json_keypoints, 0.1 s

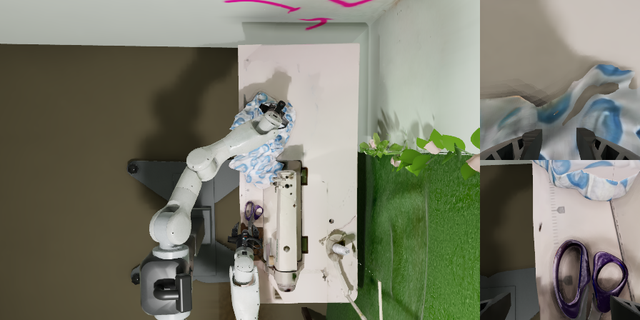R 278 139 124, 4 57 -82, 100 -8 -1, 59. L 431 663 38, 24 36 -90, 82 -58 -1, 21. Camera 262 484 1988, 0 -3 -100, 100 -2 0
{"right": {"points": [273.0, 71.1, 223.0, 238.9, 142.4, 124.6, 317.3, 135.8, 124.1]}, "left": {"points": [402.0, 619.9, 146.2, 447.7, 651.0, 37.7, 414.1, 674.8, 38.2]}}

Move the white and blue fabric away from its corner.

{"right": {"points": [272.8, 71.0, 222.8, 238.1, 142.6, 124.4, 317.7, 135.8, 123.9]}, "left": {"points": [401.9, 620.0, 146.3, 448.0, 650.9, 37.8, 413.4, 675.4, 38.4]}}
